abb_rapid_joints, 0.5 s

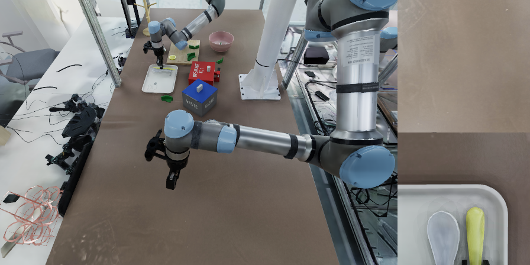R joints 49 -32 43 -68 122 53, 702 -187 24, 0 0 -100, -4 -100 0, 21. L joints -92 -84 -104 -90 -133 7, 475 804 275, 11 5 -99, -21 -97 -7, 87. Camera 377 1125 1005, 2 -58 -81, -100 -3 0
T_ROB_R: MoveAbsJ [48.8,-32.3,43.4,-67.7,121.6,53.4], vmax, fine, tool0;
T_ROB_R: g_MoveTo 21.1;
T_ROB_L: MoveAbsJ [-91.6,-84.5,-104.3,-89.7,-133.2,7.3], vmax, fine, tool0;
T_ROB_L: g_MoveTo 87.0;

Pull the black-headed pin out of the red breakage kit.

T_ROB_R: MoveAbsJ [50.0,-33.5,49.0,-72.8,122.3,52.2], vmax, fine, tool0;
T_ROB_R: g_MoveTo 21.3;
T_ROB_L: g_MoveTo 87.1;
